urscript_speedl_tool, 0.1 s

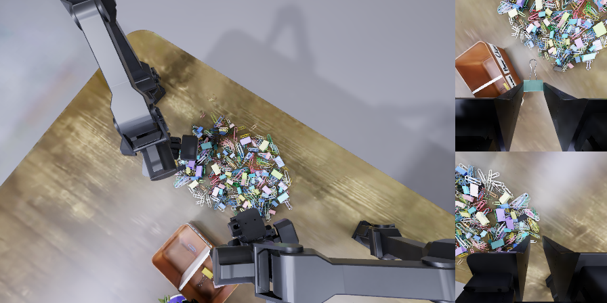R -171 673 134, -4 100 -8, -100 -3 7, 20. L 43 617 -92, -21 98 5, 92 18 34, 29. Camera 772, 0 98 20, 100 0 0

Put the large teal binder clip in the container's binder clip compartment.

speedl(in_tool([-0.205, -0.066, 0.016, 0.03, -0.15, 0.63]), a=5) # right
rq_move(195) # right
speedl(in_tool([-0.202, -0.135, 0.006, 0.01, -0.08, 1.25]), a=5) # left
rq_move(188) # left
